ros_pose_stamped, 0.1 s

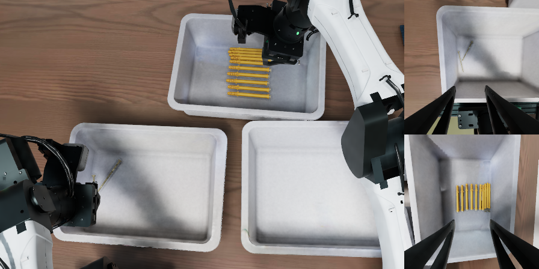R 481 -17 138, 12 32 -94, 99 -5 11, 58. L 154 303 154, 32 -1 -95, 0 -100 1, 49. Camera -5 10 873, 37 12 -92, 8 -99 -10
right_pose: {position: {x: 0.4810, y: -0.0166, z: 0.1376}, orientation: {x: -0.709, y: -0.683, z: -0.159, w: 0.076}}
right_gripper: {position: 0.0579}
left_pose: {position: {x: 0.1540, y: 0.3030, z: 0.1535}, orientation: {x: 0.987, y: 0.001, z: 0.162, w: 0.007}}
left_gripper: {position: 0.0495}

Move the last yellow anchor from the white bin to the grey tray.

right_pose: {position: {x: 0.4817, y: -0.0172, z: 0.1328}, orientation: {x: -0.710, y: -0.683, z: -0.156, w: 0.076}}
right_gripper: {position: 0.0577}
left_pose: {position: {x: 0.1538, y: 0.3031, z: 0.1534}, orientation: {x: 0.987, y: 0.001, z: 0.162, w: 0.007}}
